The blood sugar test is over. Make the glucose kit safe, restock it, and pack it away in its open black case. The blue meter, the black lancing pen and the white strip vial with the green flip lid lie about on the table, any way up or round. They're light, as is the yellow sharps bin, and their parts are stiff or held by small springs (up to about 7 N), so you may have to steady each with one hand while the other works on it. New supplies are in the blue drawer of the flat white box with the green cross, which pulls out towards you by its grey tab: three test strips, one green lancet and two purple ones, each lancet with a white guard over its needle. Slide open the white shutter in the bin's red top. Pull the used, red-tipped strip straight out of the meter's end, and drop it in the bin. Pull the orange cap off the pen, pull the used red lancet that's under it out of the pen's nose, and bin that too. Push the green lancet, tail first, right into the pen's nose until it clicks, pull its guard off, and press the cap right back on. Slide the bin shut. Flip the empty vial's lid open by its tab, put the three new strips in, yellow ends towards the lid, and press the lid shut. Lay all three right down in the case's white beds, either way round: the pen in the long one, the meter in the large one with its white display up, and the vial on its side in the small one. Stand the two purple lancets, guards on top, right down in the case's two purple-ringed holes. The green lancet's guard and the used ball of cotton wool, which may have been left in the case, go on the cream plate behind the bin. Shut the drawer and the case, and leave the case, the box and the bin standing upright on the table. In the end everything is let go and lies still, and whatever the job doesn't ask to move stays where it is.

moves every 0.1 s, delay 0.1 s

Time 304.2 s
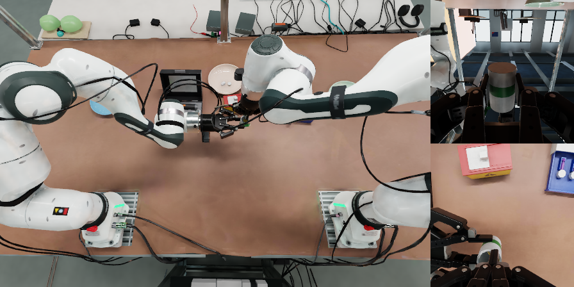C571 R529683337500600499600500499000e627571284 L528692336600503499501502600033e397593312

R498484484 L503497501
R499477481 L502498501
R503471479 L502499502
R507467479 L502499502
R511470482 L502500502
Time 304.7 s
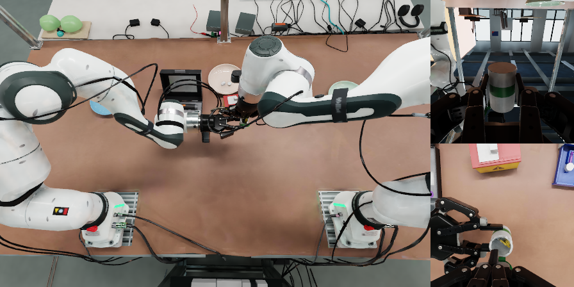C571 R525676331497600497600503498000e627569279 L528691336600502499501502600033e397593312

R513474485502499497500 L501500502
R513483489502499497500
R513490493501499497500
R512495495
R510496495
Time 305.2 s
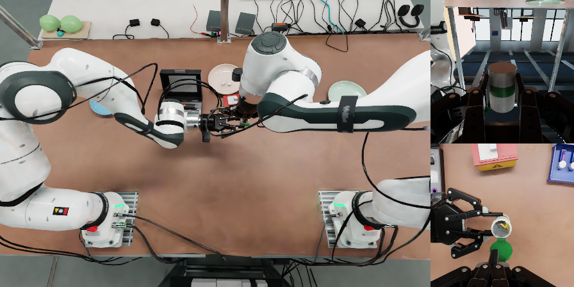C571 R526672329499600500600501498000e626567272 L528691336600501499501501600033e397593312

R509496496
R508496495
R506495496
R504496497
R503497498
